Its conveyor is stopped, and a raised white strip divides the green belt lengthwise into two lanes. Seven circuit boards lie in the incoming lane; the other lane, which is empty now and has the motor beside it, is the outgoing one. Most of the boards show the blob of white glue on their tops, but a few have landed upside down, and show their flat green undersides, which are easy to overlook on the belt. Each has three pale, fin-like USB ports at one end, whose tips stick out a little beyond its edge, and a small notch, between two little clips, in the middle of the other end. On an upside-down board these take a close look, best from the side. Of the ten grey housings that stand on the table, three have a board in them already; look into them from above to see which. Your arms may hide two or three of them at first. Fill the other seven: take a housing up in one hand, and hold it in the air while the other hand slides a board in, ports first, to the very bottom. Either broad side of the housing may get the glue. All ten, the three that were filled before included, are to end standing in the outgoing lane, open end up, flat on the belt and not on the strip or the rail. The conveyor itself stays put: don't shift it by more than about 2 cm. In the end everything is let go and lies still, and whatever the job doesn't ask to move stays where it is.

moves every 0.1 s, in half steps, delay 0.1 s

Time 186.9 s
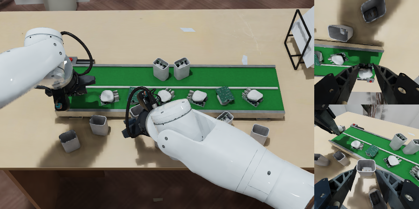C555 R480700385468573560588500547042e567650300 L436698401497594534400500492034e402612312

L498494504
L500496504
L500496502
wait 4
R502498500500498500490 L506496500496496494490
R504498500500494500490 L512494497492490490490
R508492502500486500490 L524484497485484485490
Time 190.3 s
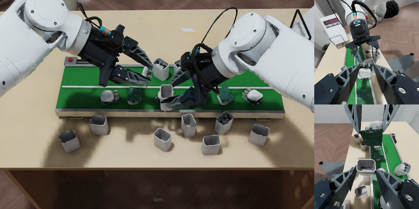C555 R497684388431573500500500600042e573616317 L491664389582556494482517403034e413616318

R502498504500494500490 L520494495487486487490
R502498500500494500490 L526492499485484483490
R498498500500494500490 L520500495487488487490
L518502497487488487490
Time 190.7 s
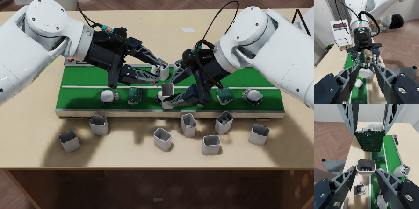C555 R498684388431573497496500600042e570616319 L495663388588548498492510401034e411620316

L516500499487486487490
L514504499487488487490
L512502499491490488490
L512504501492490490490
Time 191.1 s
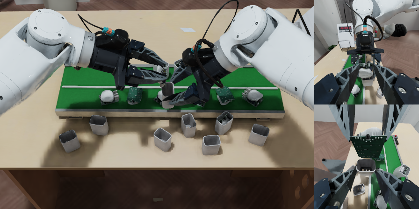C555 R498684388431573497496500600042e569616319 L498663388592540502501502400034e410623315

L514502499492490490490
L510502500494494494490
L504504498
hold
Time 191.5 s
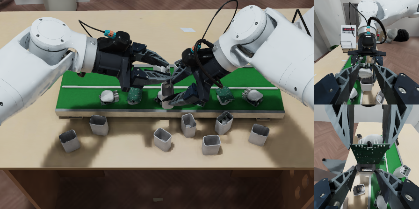C555 R497684388431573497496500600042e569616319 L499663388593536504505498400034e410625314

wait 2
L502506498
L502510496500502498490
L502512496
L500514496
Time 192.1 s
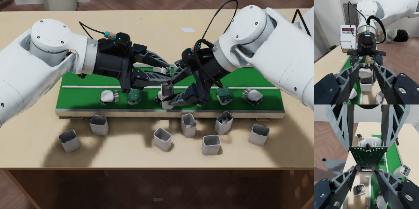C555 R497684388431573497496500600042e569616319 L500664388593535504505498400034e410625314

L500516496
L500518498
L500516500
L500514500
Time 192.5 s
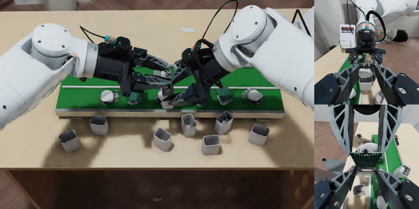C555 R497684388431573497496500600042e569616319 L500666388594535503505498400034e411626313

L500516500
L500514500
L500516498
L500516498
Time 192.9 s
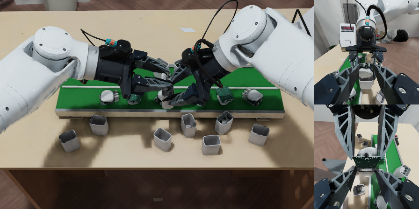C555 R497684388431573497496500600042e569616319 L500668388594535504505498400034e411627314

L500516498
L500514500
L500516500
L500514498
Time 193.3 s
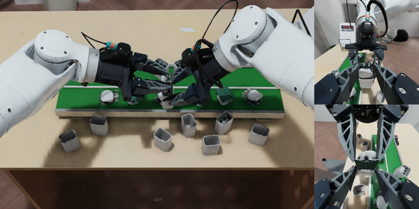C555 R497684388431573497496500600042e569616319 L500671388594535504505498400034e412628314

L502516498
L500518498
L500516498
L500514498
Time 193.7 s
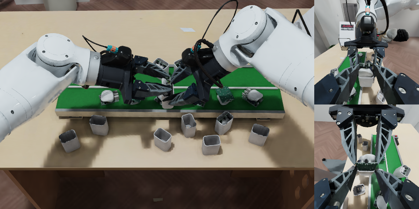C555 R497684388431573497496500600042e569616319 L500673388594535504505498400034e413629314

L502516498
L500514498
L500510498498502500514
L500504500500502500509
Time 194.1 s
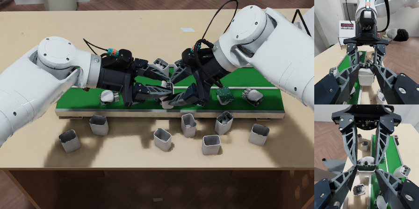C555 R497684388431573497496500600042e569616319 L500675387594535503504497400034e414629314

L500502500500500500507
hold
hold
hold
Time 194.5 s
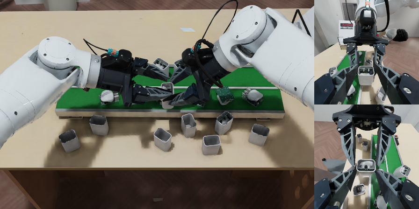C555 R497684388431573497496500600042e569616319 L500676387594535503504497400042e414629314

L502498500500500500478
L506496500500500500478
L508496500500500500475
L508494500500500500486
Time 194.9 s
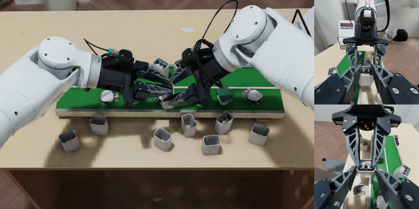C555 R497684388431573497496500600042e569616319 L500675387594535503504497400016e414629314

L506502500500500500493
L502508500
L500516500
L500518500
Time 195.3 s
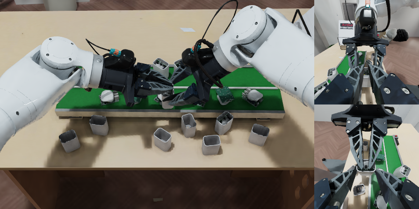C555 R497684388431573497496500600042e569616319 L501676388594535503505498400008e415630314

L502514498
L500512498
L500512498
L500510498
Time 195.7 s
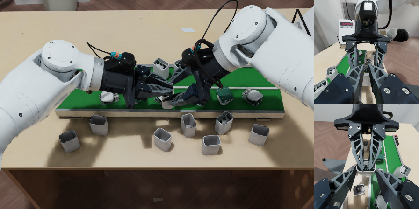C555 R497684388431573497496500600042e569616319 L501678388594535503505498400008e416630314

L500506498
L498506498
L498506498
L498506498
L498504498
L498504498
hold
L500500500
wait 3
L488490499
L478480499
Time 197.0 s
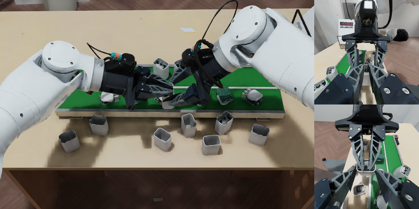C555 R497684388431573497496500600042e569616319 L501678387594535503504497400008e415630314

R506502510500508500490 L464464502504500502500
R515508517500516500490 L458454504506502502500
R530516537500526498490 L472464505516508509540
R540522550498534498490 L488480507525510517540
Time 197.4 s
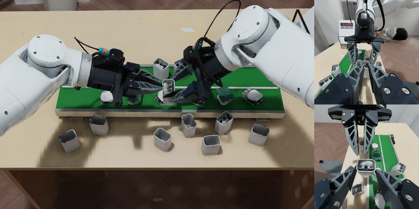C555 R500684392431573504506500600042e570616318 L493674387592539503502502400020e411627313

R530518535498524500490 L500486504517508511530
R532518534500522500490 L502492506517508511511
R537522550500530500490 L502500508523512517500
R534520540498526498490 L506494506519510511500
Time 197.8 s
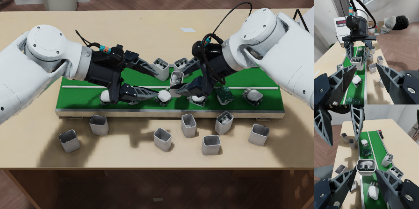C555 R506687402433572518525500597042e571618318 L492675388587550503494515401049e410624314

R534520538498524498490 L506492506521510511500
R535520550500530500490 L504498506527512515500
R532520538500524500490 L506492506521510511500
R530520537498524500490 L504494506519510511500
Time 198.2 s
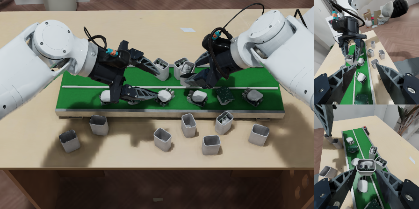C555 R512689411437572529542500591042e570620318 L493675389582557504486528405049e410621315

R535522550498530500490 L504498508525514513500
R528520539498524498490 L508494504520512509500
R524520531498524498490 L508496504520512509500
R524518533500528500490 L506498506525514511500
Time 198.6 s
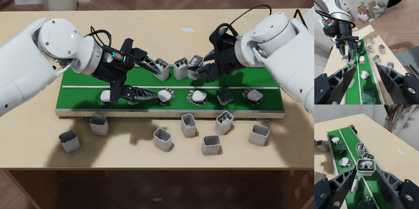C555 R518692419444573539557500582042e567621318 L493676390577563506475540412049e410619315

R523518525500524500490 L504496506518510507500
R513526511498522500490 L504494504518512507500
R508530508498526500490 L504498506523514511500
R504532500498522500490 L506496506520512509500
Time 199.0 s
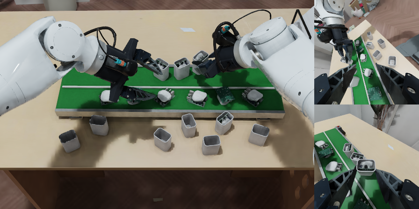C555 R521695425452572550572500569042e568624317 L493678391573568509464549421049e409618316

R502528494498514500490 L506494504518512507500
R502524494498510498490 L504496504518514507500
R504522496498508498490 L504496504518514507500
R502518496 L506494502514510503500
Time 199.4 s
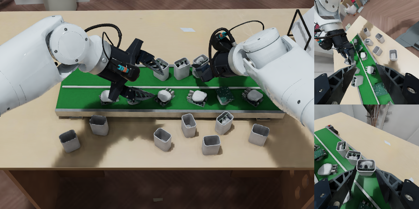C555 R521699424457573553578500563042e569626316 L493679392569571512454556431049e409617316

R502520496 L508492502512508503500
R500520498 L504494504514510505500
R500518496 L506492502510508502500
R500512496e500512494 L506492500
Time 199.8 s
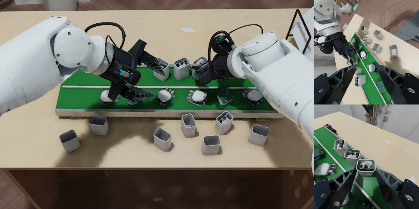C555 R521701424457573553578501562042e568628316 L493679392567572514449560438049e409616316

R502510496 L504492500
R500508496 L504494500
R502508494 L504494500
R502506496 L502494500
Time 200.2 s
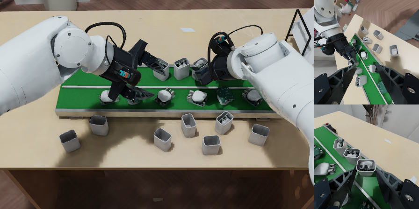C555 R521701424457573553578500563042e567629315 L494679392568572514449560439049e409616316

R502504498 L502496502
R502504498
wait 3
R500502500500502500514 L500500502504504504500
R500502500500502500510 L500504502508510508500
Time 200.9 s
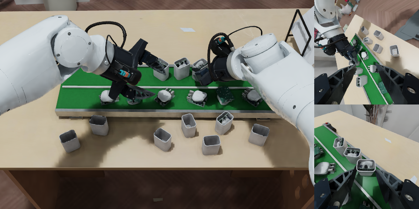C555 R521702424457573553578500562042e568629315 L494678392568572514448561440049e410616317

R502492500500500500509 L500510502515518513500
R500476500 L500516504519522515500
R500452502 L502516506521524517500
R498434504 L500518504521524517500
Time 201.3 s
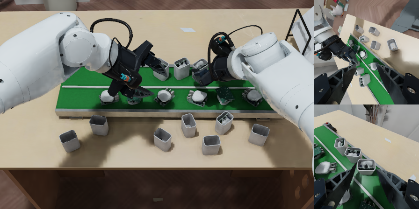C555 R521699423457574552578501563051e571628314 L494681393562577514434561457049e412615318

R502438490504506502500 L502516504521526517500
R501452474504510502500 L500518504521526517500
R501486446502510502500 L502518506519524515500
R503506432502512500500 L500518504517522515500
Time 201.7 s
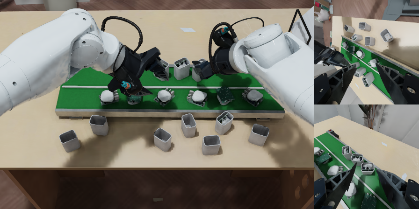C555 R522690419460572557582500558051e580628309 L494684394556582515421558480049e414614320

R503516438500510500500 L500512504513516511500
R499516438500510502500 L500510502510516509500
R503514434500512502500 L500514504513520511500
R501516434498510502500 L500514504513518511500
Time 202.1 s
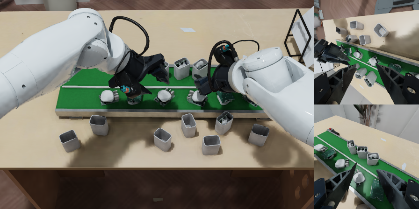C555 R523692406466572560586499550051e588633300 L494686395551585516415552496049e416613321

R503516434500510500500 L500512502511518511500
R503516430502512500500 L500512502513520513500
R499516436500510502500 L500512504511516511500
R501516436500512502500 L500512504511518511500
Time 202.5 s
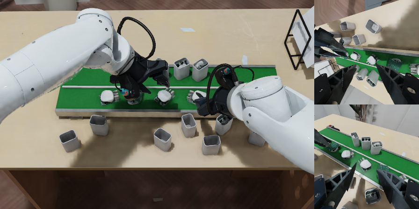C555 R523696394470572563590499543051e594638291 L494688396546587517411545511049e419612322

R503514432500514502500 L498514506513522513500
R499516440500510502500 L500512502511518511500
R499514446500512500500 L500514502511518513500
R503510446500516500500 L500516504515524515500e518478509
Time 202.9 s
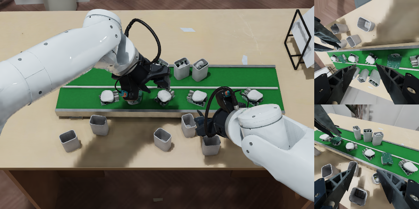C555 R525698383477571566594499534051e597640283 L494690397541589519410535527049e422611323

R496508458500510502500 L504510502508516510500e516476509
R498508466500510502500 L496512506511518513500
R502506468502514502500 L496514506513522515500
R499506472500510502500 L500512502509516512500
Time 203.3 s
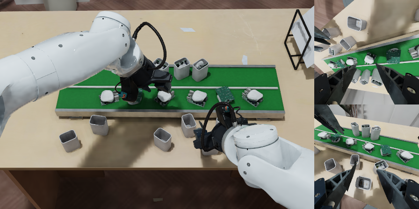C555 R525699375482570569597499526051e598643279 L494693398536591521413524543049e425608324

R499506476500510500500 L500510504509516512500
R503502480502512500500 L498512504509518514500e524478509
R495504478500510502500 L500512502507516514500e524474509
R495504482500510502500 L496510506511518515500
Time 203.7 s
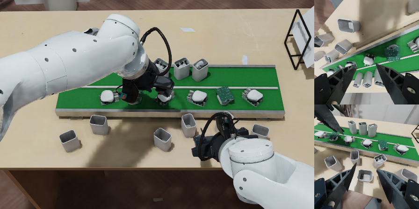C555 R525701371488570570598499519051e597645277 L495695398531593522417515554049e428606326

R495500486500512502500 L496510506511520515500
R495500486500512502500 L498512504509518514500
R495500486502510502500e487518487 L500508504507514512500
R495502486502508502500 L500508502507514512500e520482505
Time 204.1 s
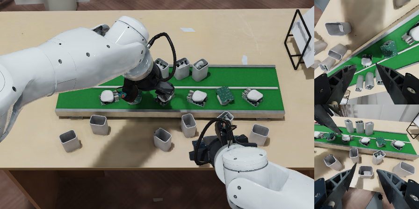C555 R526701368493570572599499511051e596647275 L494697399525594524424504564050e432604327

R496502490 L498504502504508508500e514484503
R496498496 L496502502
R498496502
hold
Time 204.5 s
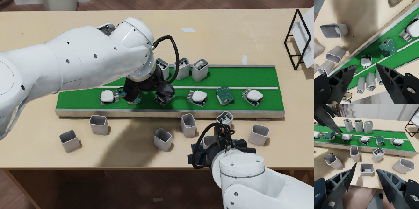C555 R525701367494569572600500509051e595649274 L494697400523594525426500567050e434603327

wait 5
R502508504 L500508502
R502516508 L500516502
R502534506498496500500 L500532500
R502544506 L500542500500498498500
R504542502 L500540498
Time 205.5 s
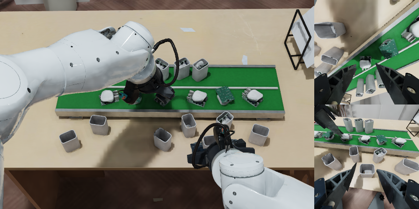C555 R525706369492569572599500510051e594649274 L495702400523594526425500567050e436605327

R502536498 L500534498
R498528496 L502524500e516508501
R500524496 L500520498e514504501
R498516496 L498510500
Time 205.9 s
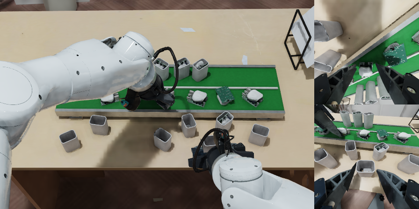C555 R526711369493569572599500510051e593650274 L495708400523594526425500566050e438608327

R498510496 L498504500
R498506498500498500460 L500504498500500500460
R498504498500498500460 L500504498500500500460
R500504496498500500460 L500502498498500500463
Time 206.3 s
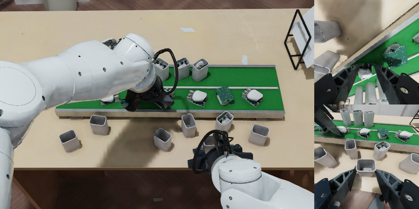C555 R525712369492569572599500511042e593650274 L494708400523594526425500566034e438608327

R502504496498500500460 L500498498498500500467
R500504498500500500460 L500498498500500500467
R500504498 L500498498500500500467
R500490498 L500484500
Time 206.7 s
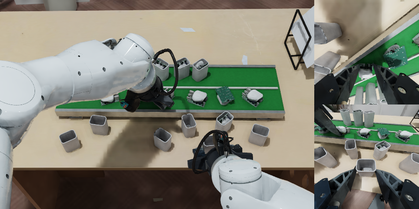C555 R525712369492569572599500510042e593650274 L494708400523594526425500566034e438607327

R500476498 L500470500
R500446500 L500444502
R500424506 L500428502
R500444508 L502448504
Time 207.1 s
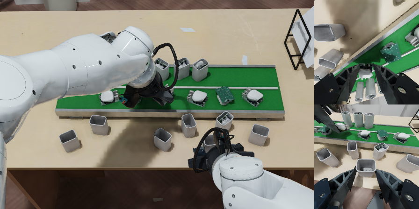C555 R525705368493570571599500510042e594649274 L494699400522594525425500566034e436603327

R500474508 L502480504
R502494504
R500494504
R500494504
R500494504
R500494502
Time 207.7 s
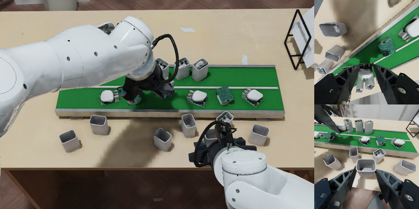C555 R525702369492569572599500511042e595648274 L494697400523594526425500566034e435601327

R500496502
hold
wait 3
R500498500500496500490 L500496498498494496490
R498498502500494500490 L502494496494488492490
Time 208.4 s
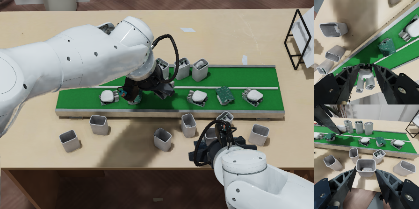C555 R525702369492569572599500511042e596647274 L495696400524594525424501565034e434601327

R496494504500488500490 L506488490487478489490
R492494504500482500490 L507482488485470485490
R496492506500478498490 L509476488485468483490
R494490506500476498490 L509478486483468483490e488490499
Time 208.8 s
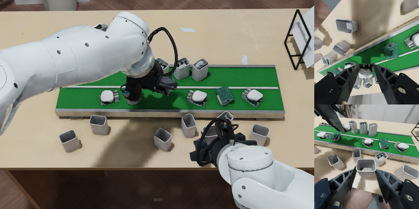C555 R523700369483569570597500523042e598644275 L496693398529593521414515548034e432601327

R496488510500476500490 L509478486481470485490e494486498
R496488510500476500490 L504476490481470489490
R498490510500478498490 L506476490479470487490
R496490508500478498490 L508476490479470487490
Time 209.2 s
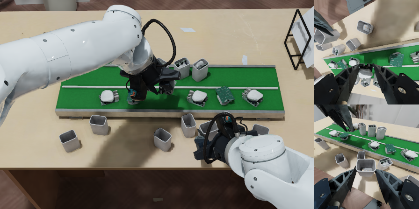C555 R522698371471569566592500539042e601639276 L498689394535593514408531525034e430600326

R494490508500476498490 L508476490479470487490
R496488510500476500490 L508476490479470487490
R496488510500478500490 L506476490477470489490
R496488510500478498490 L506476490475472489490
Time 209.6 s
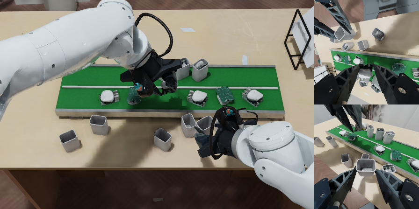C555 R520695373460569560584501554042e603635278 L500684391541591507409541498034e428600326

R494490508500476498490 L508474492475472489490
R496488510500478500490 L508476492475472489490
R496490510500478500490 L508476490473474489490
R494488510500478500490 L506478490473474489490
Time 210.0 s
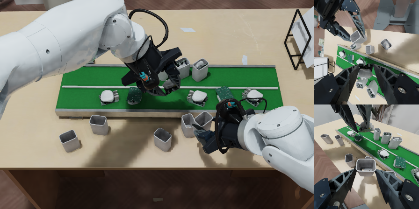C555 R518693374451569553573500568042e604632281 L502679388548588498416546472034e428600326

R494488510500476500490 L508478490471474489490
R492486510500476500490 L507478488471476489490
R492486510500478500490 L507478488471476489490
R491486510500478500490 L509478486471476487490
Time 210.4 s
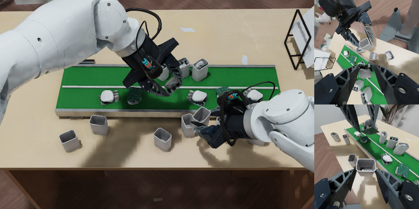C555 R517691375443569544561501579042e603629285 L504674386556582490427544448034e428601326

R491488510500476500490 L507480488469476487490
R491486510500476500490 L505480488469478487490
R491486510500476500490 L507480488469478485490
R489486511500476500490 L507478488469478485490
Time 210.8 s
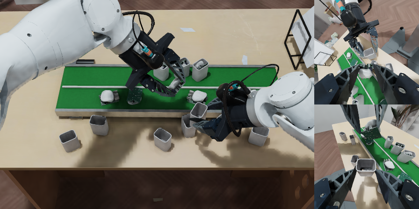C555 R515688376436570533546501589042e601627290 L506670383566573483441537428034e427603326

R491488510500476500490 L505480488469480485490
R491488510500476500490 L507478488469480485490
R492490508500478500490 L507478488469480483490
R492492506500480500490 L507478486469480483490
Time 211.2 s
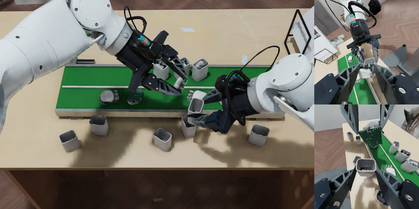C555 R513686378431569522531501595042e598625296 L508665381577560479456525414034e425607325

R494494504500486500490 L511484485469480483490
R496496504500490500490 L517488485469482483490
L512496491482490491490
L512500493486494493490
